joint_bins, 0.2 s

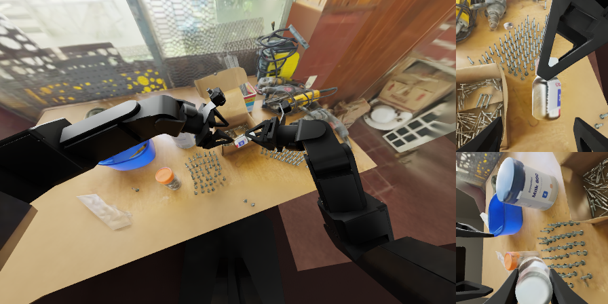R joints -13 18 23 -129 -70 -47 64, 465 -49 244, 39 78 -49, 11 -57 -82, 26. L joints 48 -43 -63 116 63 -14 -43, 462 25 266, 17 -80 -57, -98 -20 -1, 59. Torso joints 60. Base. Camera 217 26 568, 50 -1 -87, -1 -100 1

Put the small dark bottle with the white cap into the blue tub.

128 128 128 128 128 128 128 0 128 131 127 126 126 128 130 154 128 128 128 128
